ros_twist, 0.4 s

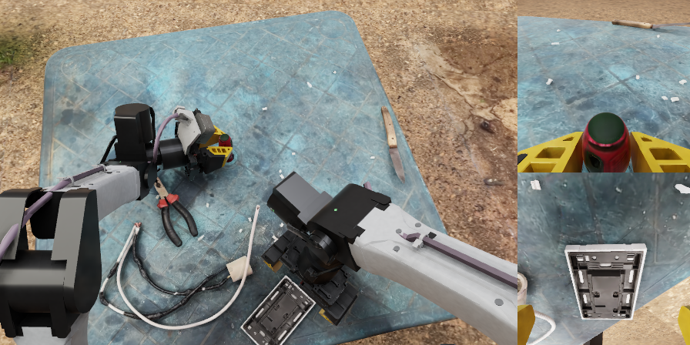R 184 -86 71, -15 20 -97, -81 -58 0, 93. L 489 -4 55, 18 -94 -28, -98 -19 2, 29. Camera 99 3 698, 44 -9 -90, -20 -98 0

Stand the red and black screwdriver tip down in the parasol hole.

right_twist: {linear: {x: 0.000, y: 0.000, z: -0.002}, angular: {x: 0.02, y: -0.02, z: 0.00}}
right_gripper: {position: 0.094}
left_twist: {linear: {x: -0.001, y: 0.000, z: -0.002}, angular: {x: -0.01, y: 0.00, z: -0.01}}
left_gripper: {position: 0.000}
